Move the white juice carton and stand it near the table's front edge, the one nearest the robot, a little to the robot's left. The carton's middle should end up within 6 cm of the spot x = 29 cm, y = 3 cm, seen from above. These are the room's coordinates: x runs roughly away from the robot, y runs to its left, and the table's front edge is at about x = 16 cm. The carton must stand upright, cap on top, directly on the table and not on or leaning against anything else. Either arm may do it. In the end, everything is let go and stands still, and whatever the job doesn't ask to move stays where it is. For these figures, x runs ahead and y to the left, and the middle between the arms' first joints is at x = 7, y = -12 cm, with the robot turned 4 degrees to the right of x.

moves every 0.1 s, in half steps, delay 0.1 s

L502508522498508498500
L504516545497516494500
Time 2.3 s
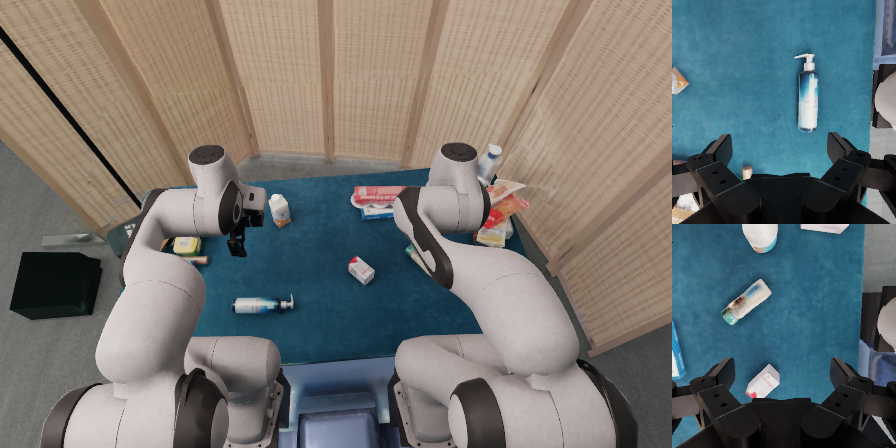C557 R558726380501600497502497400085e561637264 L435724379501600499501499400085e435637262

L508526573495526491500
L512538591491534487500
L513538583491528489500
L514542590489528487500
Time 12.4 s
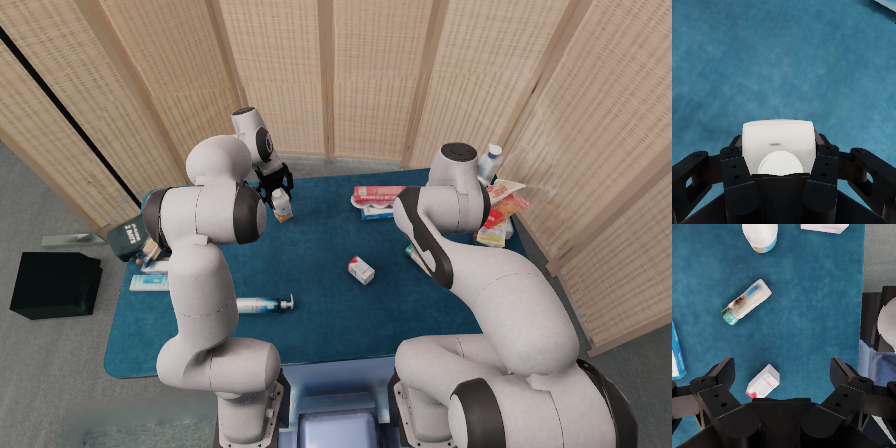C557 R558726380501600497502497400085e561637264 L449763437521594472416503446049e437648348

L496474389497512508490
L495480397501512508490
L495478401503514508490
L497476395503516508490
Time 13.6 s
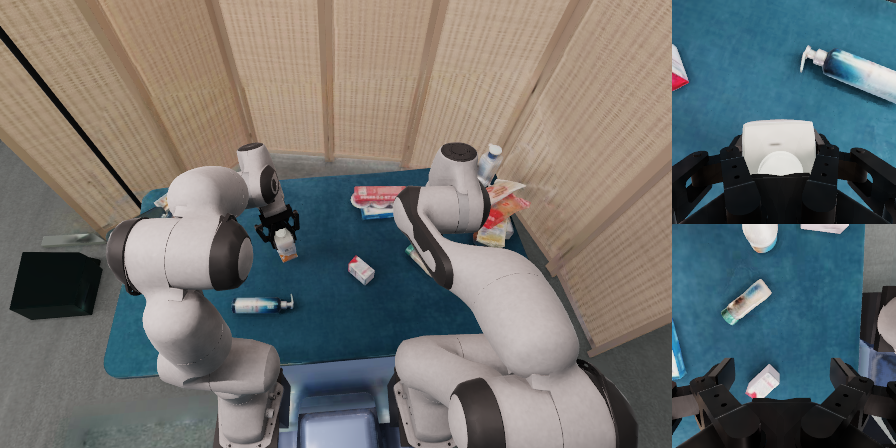C557 R558726380501600497502497400085e561637264 L456761397517593467409502459049e437633321

L495478415505514507490
L496478411505514507490
L496478409505514507490
L499478401505514507490
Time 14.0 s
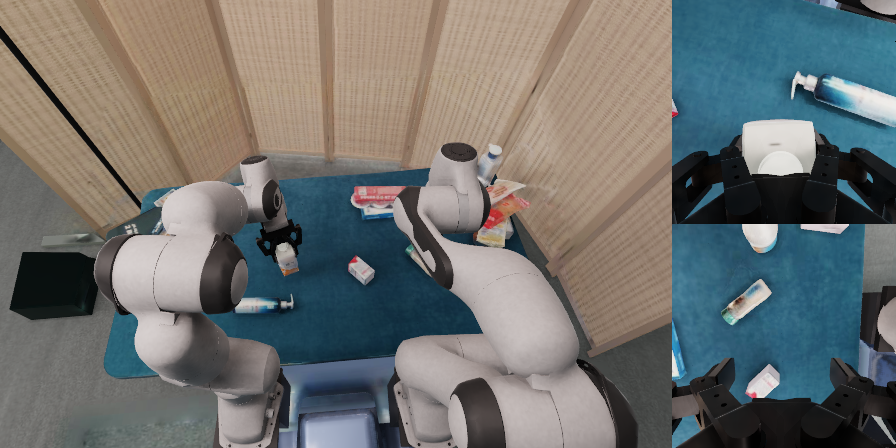C557 R558726380501600497502497400085e561637264 L457761385515593466407502464049e437631311

L497478419505512507490
L497478415507512507490
L500478414508512505490
L500478410508514505490
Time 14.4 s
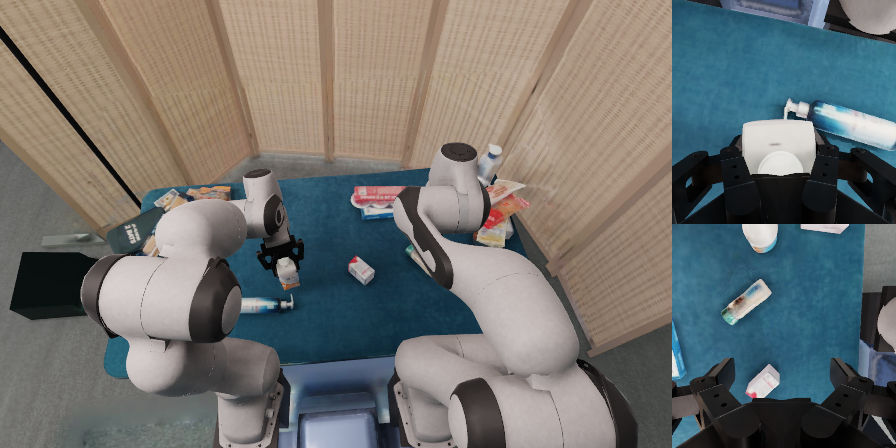C557 R558726380501600497502497400085e561637264 L459761372513593465405501469049e436629301

L503480402508514505490
L505480398508514503490
L504480410506510503490
L506494412506510503490
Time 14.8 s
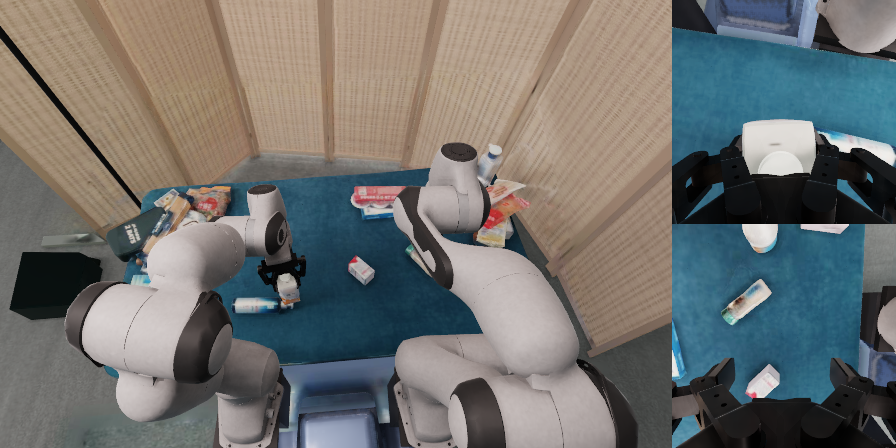C557 R558726380501600497502497400085e561637264 L460761360509593465403500476049e434630289

L508506412504510500490
L509528424504510500490
L505542444504510500490
L503536466506506501490
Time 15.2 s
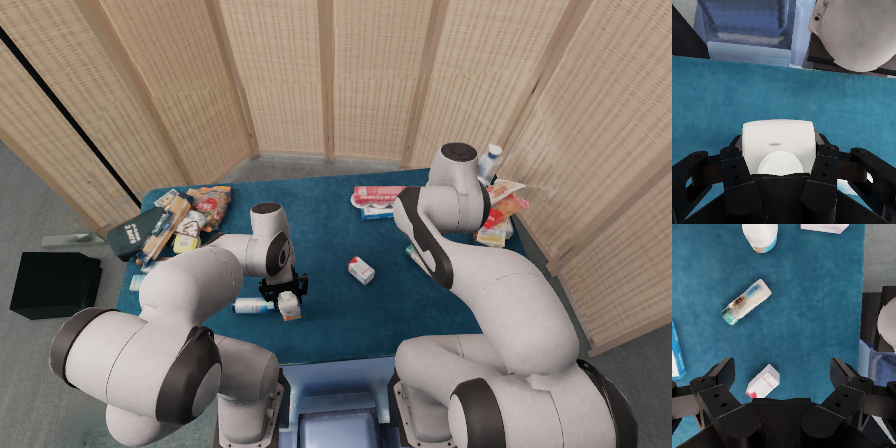C557 R558726380501600497502497400085e561637264 L462764348507593465402500481049e432631280

L501534484
L503530494
L504530500
L504522500
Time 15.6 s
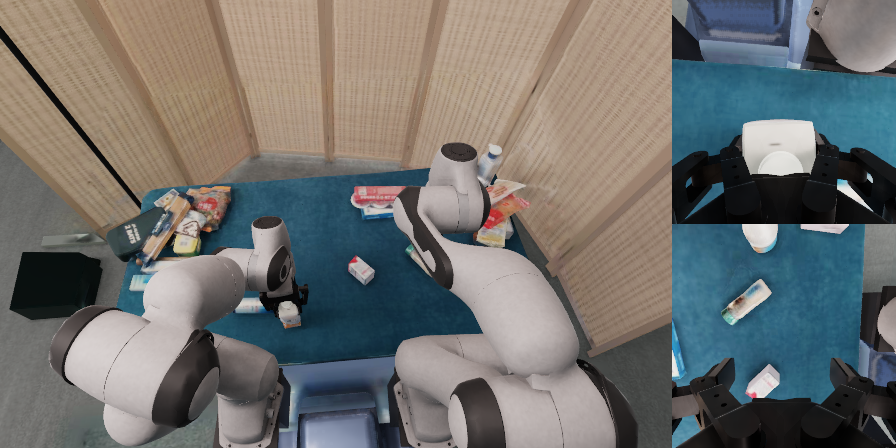C557 R558726380501600497502497400085e561637264 L461770345507594467402501482049e432631280

L506520501
L506518501
L508518501
L506518501
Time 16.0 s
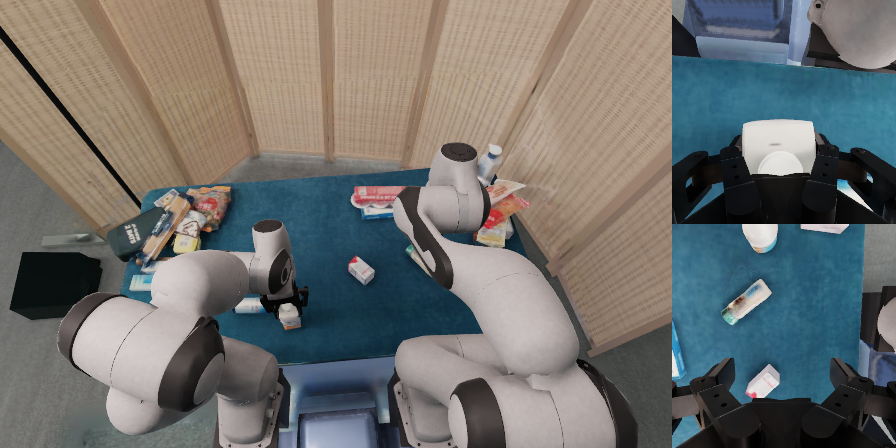C557 R558726380501600497502497400085e561637264 L461774345506594467402500482049e433630285

L506518501
L506518499
L506514499
L506508499
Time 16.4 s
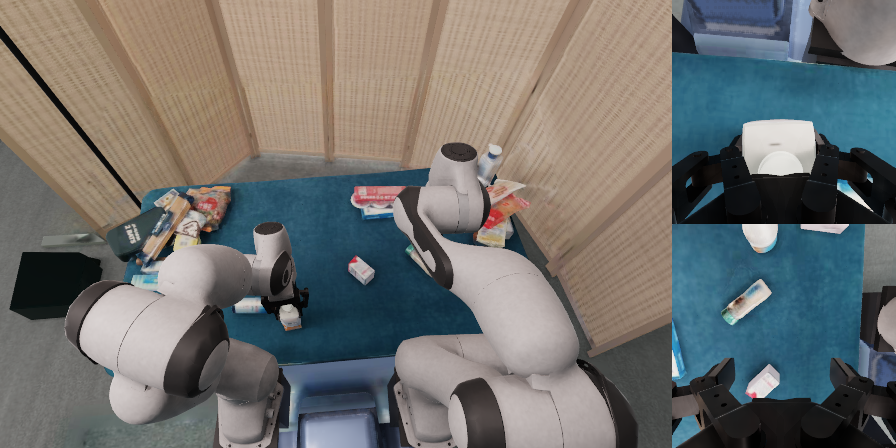C557 R558726380501600497502497400085e561637264 L461777345506594467402500482049e434630289

L506502501
L506498501
L508496501
L508496503
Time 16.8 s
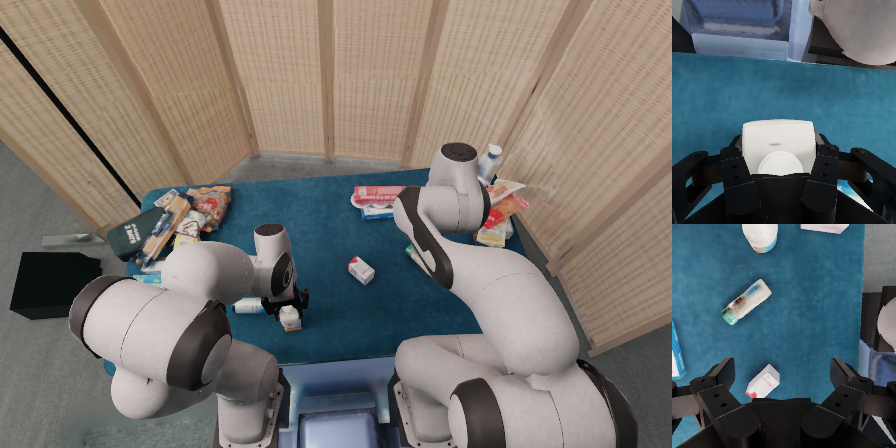C557 R558726380501600497502497400085e561637264 L461778345506594467402500482049e435630290

L506496503
L504496502
L502498502
hold
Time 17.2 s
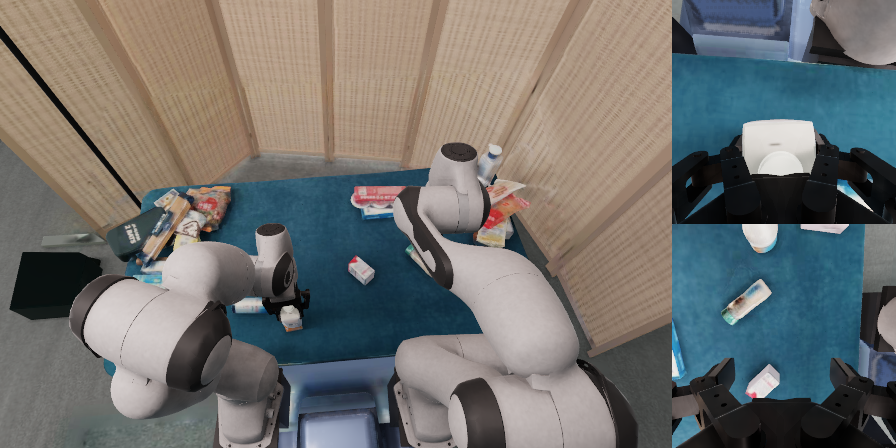C557 R558726380501600497502497400085e561637264 L462777345506594467401500483049e435630290

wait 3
L500502500
L500504500
L500504500498500500536
L500504500498502500536
L500504500498502500536
L500504500498502500528
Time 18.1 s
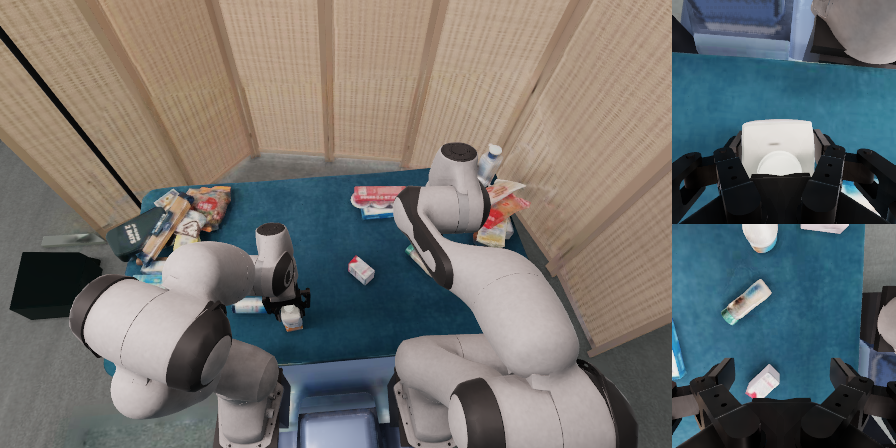C557 R558726380501600497502497400085e561637264 L462777345506594467401501483056e435630290

L498506496498500500516
L497508494
L497506494
L496506496
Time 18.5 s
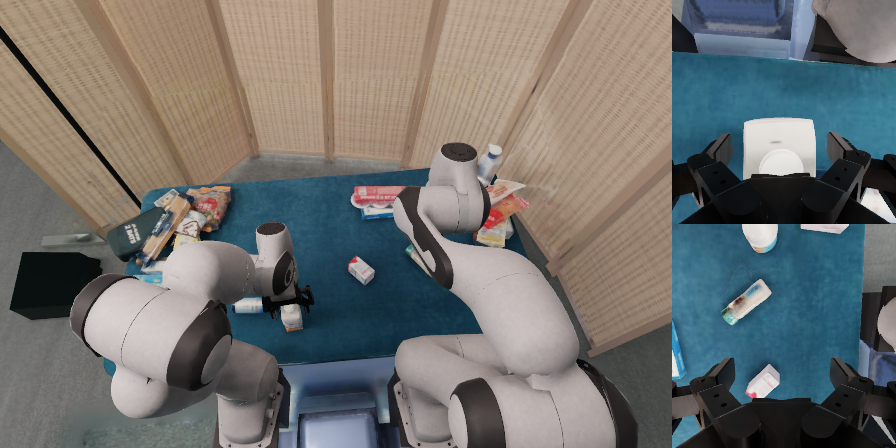C557 R558726380501600497502497400085e561637264 L462777345506594467401501483084e435630291

L498504498
hold
hold
hold
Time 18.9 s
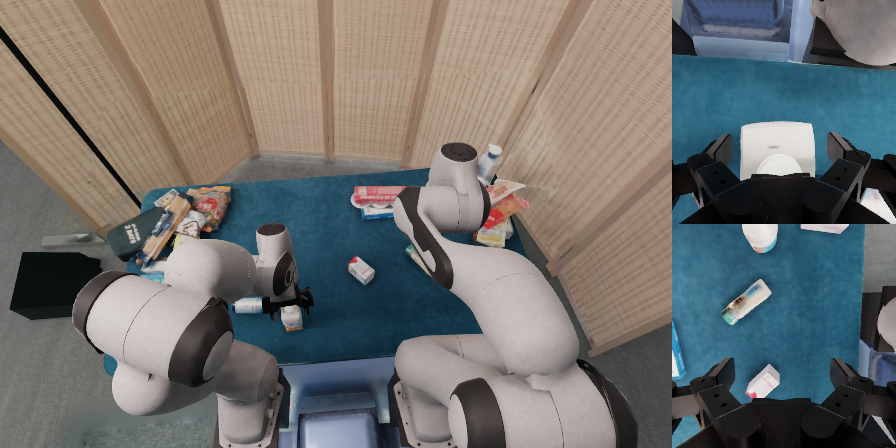C557 R558726380501600497502497400085e561637264 L462778345506594466401500483084e435630291

hold
L499478506
L497454508
L497424508
L495396510
L489378511
L479372510505500507500
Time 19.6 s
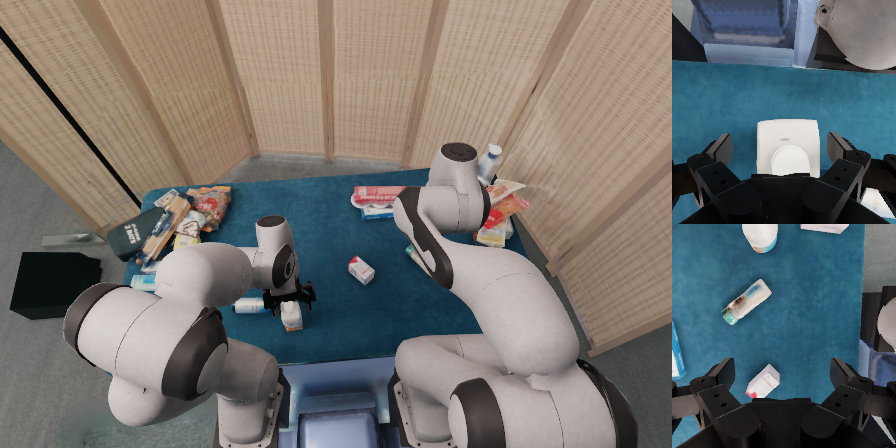C557 R558726380501600497502497400085e561637264 L464770346509593464401503483084e433630286

L473382506505500509500
L470396503505498510500
L470432499505498510500
L468462497503496512500
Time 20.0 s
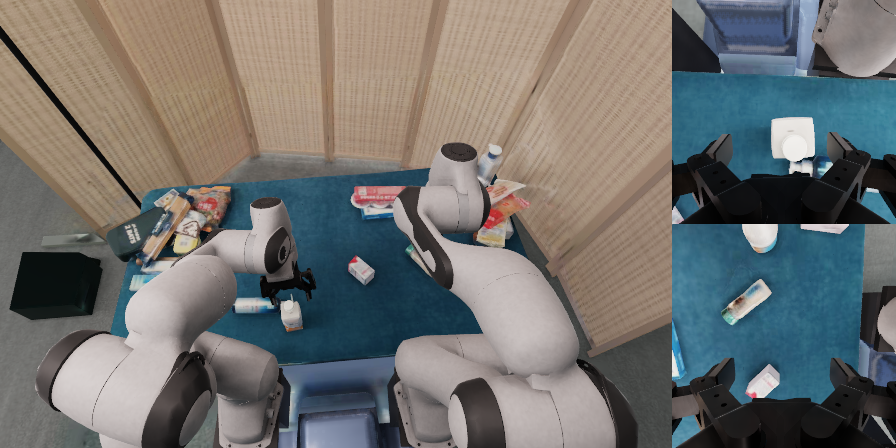C557 R558726380501600497502497400085e561637264 L465754348510593465401505485084e429633272

L468482495503496512500
L468492493501496512500
L468492493501498512500
L468492493501498512500
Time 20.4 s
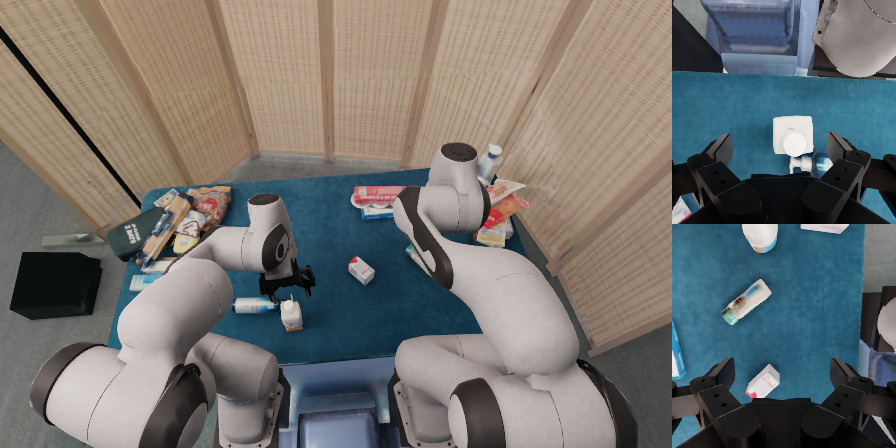C557 R558726380501600497502497400085e561637264 L465752348510594466401505484084e429635269

L474492494501498510500
L482492496501498506500
L492494497
L496498498
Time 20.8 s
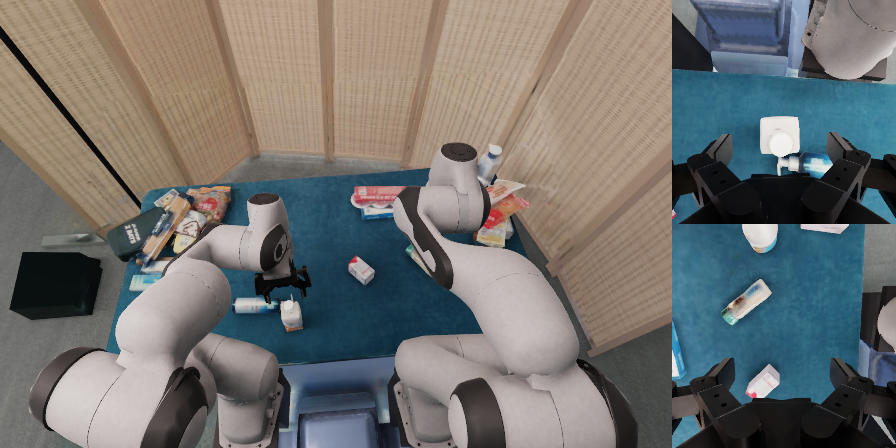C557 R558726380501600497502497400085e561637264 L462751348506594466401500483084e429635267

hold
L500504498
L500506498
L500504498
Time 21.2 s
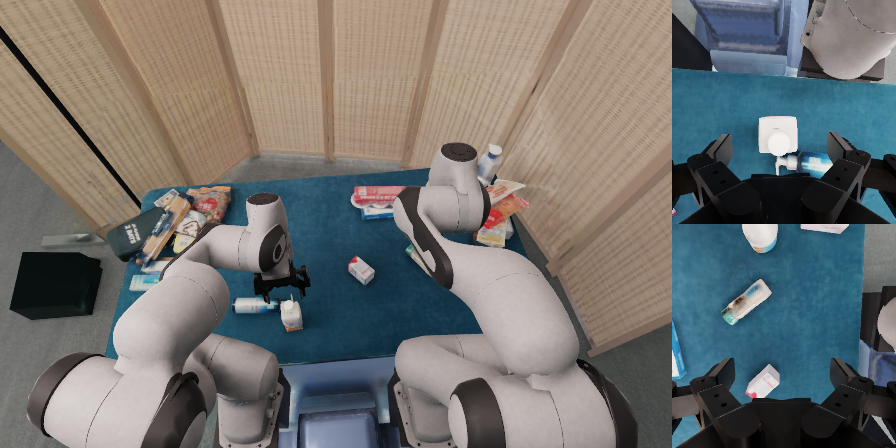C557 R558726380501600497502497400085e561637264 L461750347506594466401500483084e428636266

hold
hold
hold
hold
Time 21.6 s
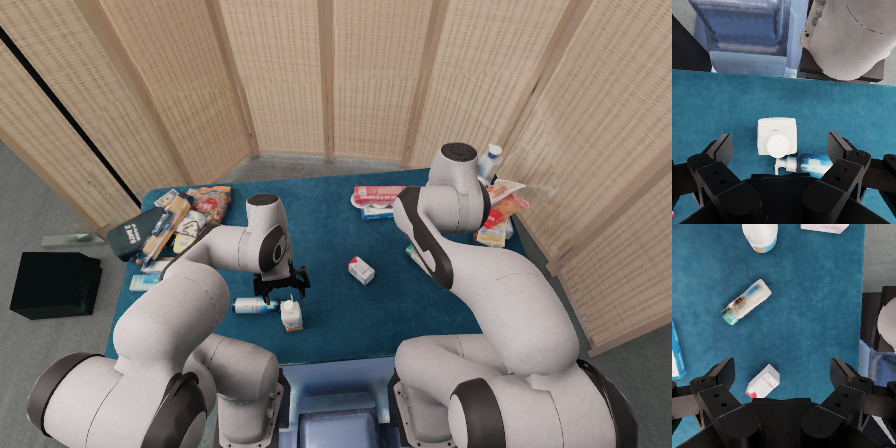C557 R558726380501600497502497400085e561637264 L461751347506594466401500483084e428636266

hold
hold
hold
hold
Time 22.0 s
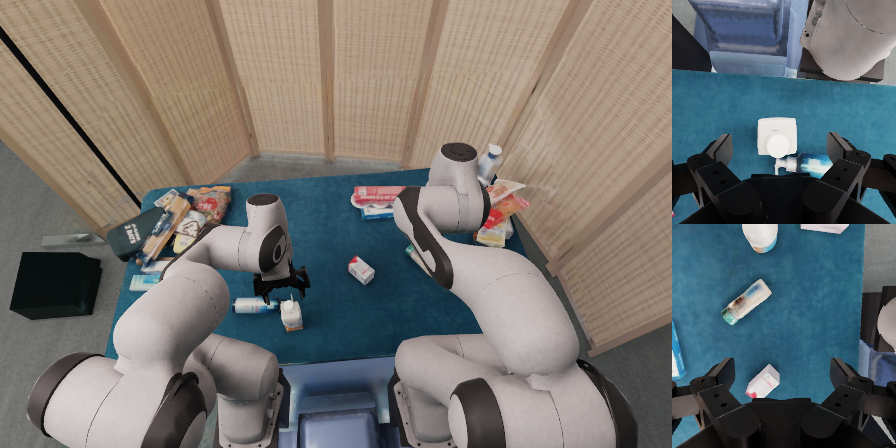C557 R558726380501600497502497400085e561637264 L461751347506594466401500483084e428636266

hold
hold
hold
hold
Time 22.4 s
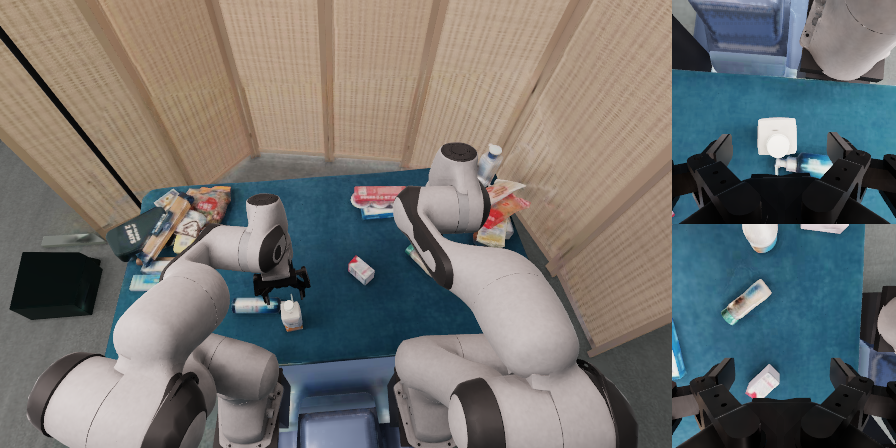C557 R558726380501600497502497400085e561637264 L461751347506594466401500483084e428636266

hold
hold
hold
hold
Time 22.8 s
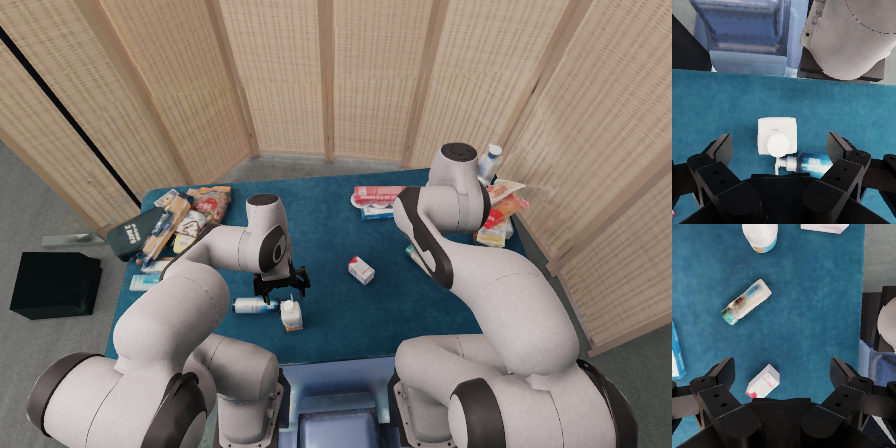C557 R558726380501600497502497400085e561637264 L461751347506594466401500483084e428636266

done
